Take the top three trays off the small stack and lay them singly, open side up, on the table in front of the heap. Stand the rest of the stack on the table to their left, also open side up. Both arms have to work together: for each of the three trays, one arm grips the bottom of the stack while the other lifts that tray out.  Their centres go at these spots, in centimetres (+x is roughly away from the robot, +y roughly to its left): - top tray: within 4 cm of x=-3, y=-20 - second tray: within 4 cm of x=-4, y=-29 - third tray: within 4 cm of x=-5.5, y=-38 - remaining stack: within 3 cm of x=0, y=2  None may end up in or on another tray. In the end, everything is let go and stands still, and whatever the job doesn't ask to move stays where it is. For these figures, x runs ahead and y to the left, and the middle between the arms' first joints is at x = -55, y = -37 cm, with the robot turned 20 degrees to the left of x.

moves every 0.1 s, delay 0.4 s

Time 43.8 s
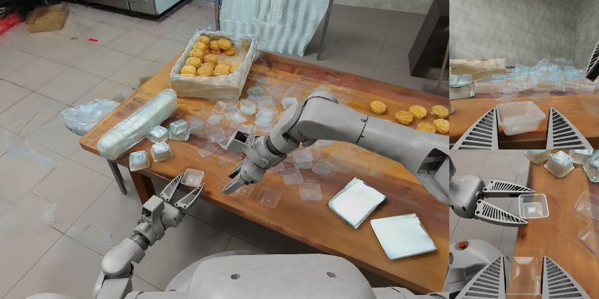C547 R501695392453587517533500594054e602619329 L470706408552504586586501448073e424659263

R533504488 L496498511
R534504487499502500500 L496498512501499500500
R534504489500503500500 L496497511
R533505488500503500500 L497497511
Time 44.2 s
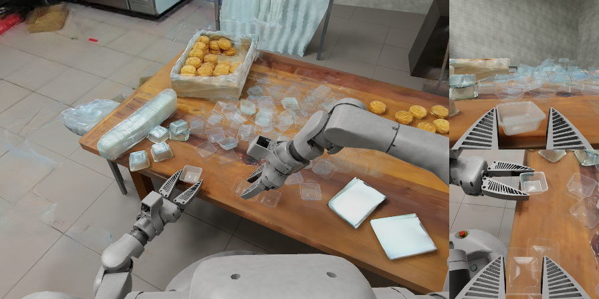C547 R515695388454587519537499593054e613617321 L469706411551504586586500449073e424659267

R534505487500503500500 L498498511
R533505488 L498498511
R530509490 L498499510500499500500
R525513491 L499499510
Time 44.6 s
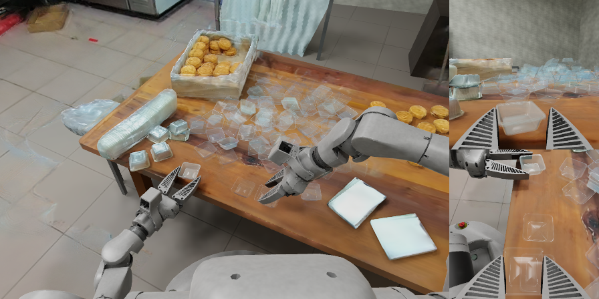C547 R529695383455587520540499592054e623614311 L467707415550504586586500450073e424659271

R520515490 L499500508
R515513491 L500500507
R508508493 L501500504
R504510495 L502500503
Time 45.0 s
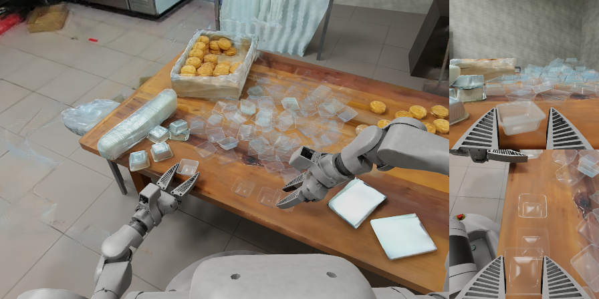C547 R541697380455587522542499591054e630610301 L465707419549504587587500451073e424658275

R503512495 L502500503
R503513495 L502500503
R503511496 L502500502
R503510496e499508495 L502500502
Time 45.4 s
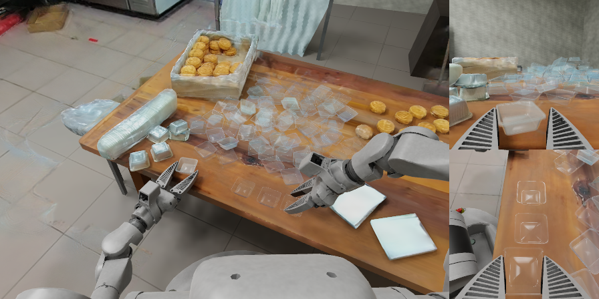C547 R546700378455587522542499591054e632609296 L464707421549505587587500451073e425658277

R502509496e499508495 L502500502
R502514491 L502501501
R503511494 L502501501
R501507497 L502502501
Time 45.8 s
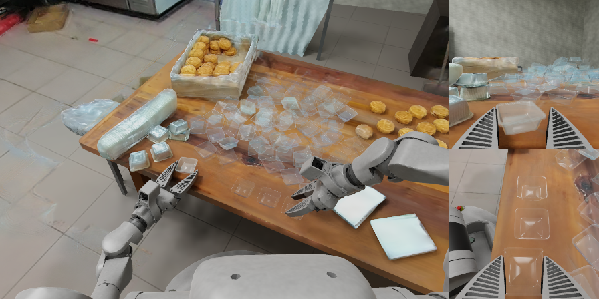C547 R547703378455586522542498591054e632610295 L464708422549504587587500451073e425658279

R500505497 L502502500
R500504497 L503501500
R500504497 L503501500
R500504497 L503501499
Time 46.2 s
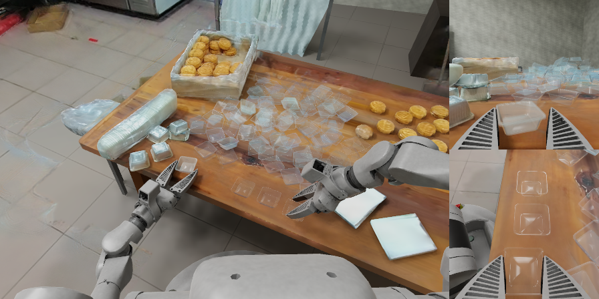C547 R548705377455587522542499591054e632612294 L464708423549504587587501451073e425657280

R500503498 L502501499
R500502498
hold
hold
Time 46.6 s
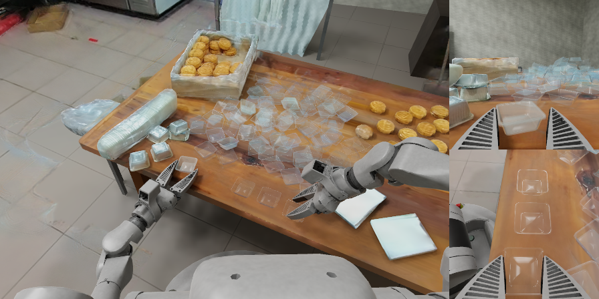C547 R549706377455587522542499591054e632612294 L464708423549504587587501451073e425657281

hold
R500500500500501500521 L500501500500500500516
R500500500499501500521 L500501500500500500516
R499500499499500500512 L499499501501500500510
L500497501
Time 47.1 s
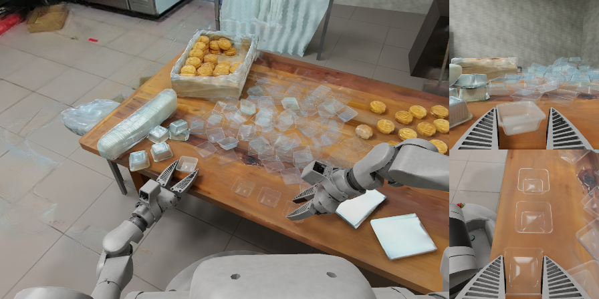C547 R549707377455587521542499591054e632612294 L464708423549504587587501451073e425657281

L500497501
L500498501
hold
R500491501 L495497492
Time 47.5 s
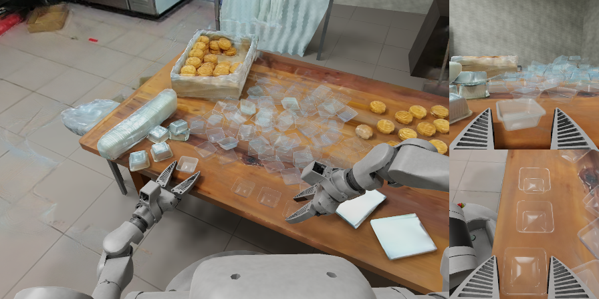C547 R548707376455587521542500591073e632612294 L464709423549504587587500451087e425657281

R500484501 L491496484
R500470502 L483488475
R500460501 L480479469
R501473502 L487489478
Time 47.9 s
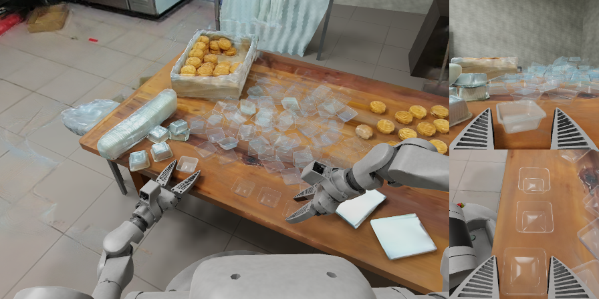C547 R548707376455587521542500591074e632612294 L465708423550503587587501450088e425657280

R501490502 L495502490
R500498500 L497503499
L497502500
L497502500
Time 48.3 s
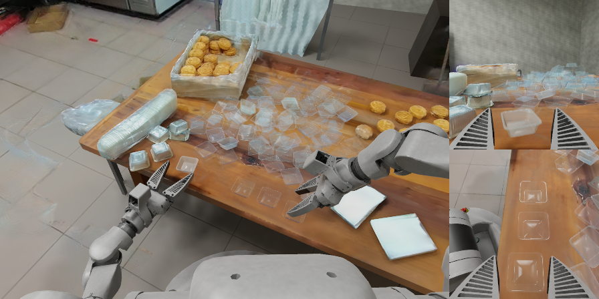C547 R548696376455587521542500591074e633609294 L460700414550503587587501450088e421657268

R499498500 L497502501
L497501501
L498501500
hold
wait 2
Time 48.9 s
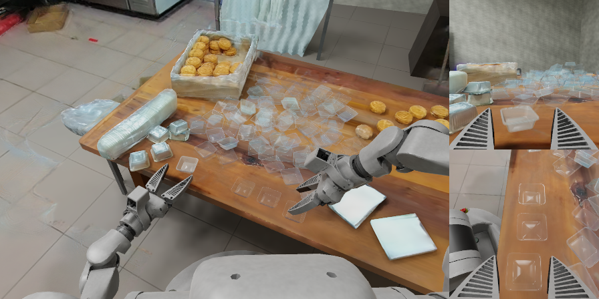C547 R549695376455587521542500591074e633608294 L459701413550504587587501450088e420657265

hold
hold
hold
hold
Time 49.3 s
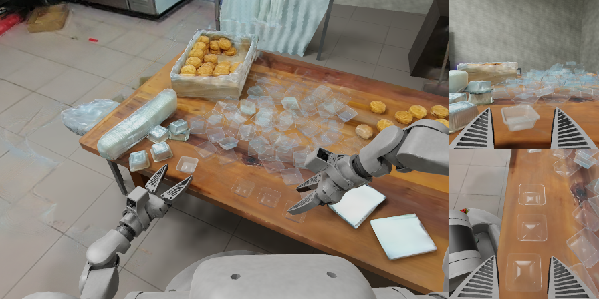C547 R549694376455587521542500591074e633608294 L459701413550504587587501450088e420657265

hold
hold
hold
hold
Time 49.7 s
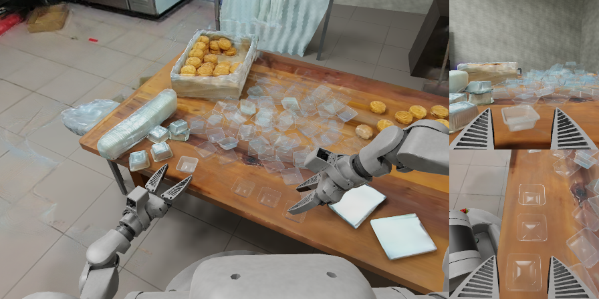C547 R549694377455587521542500591074e633608294 L459701413550504587587501450088e420657265

hold
hold
hold
hold
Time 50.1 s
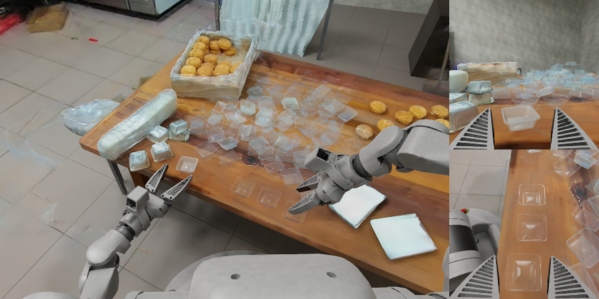C547 R549694377455587521542500591074e633608294 L459701413549504587587501450088e420657265

done
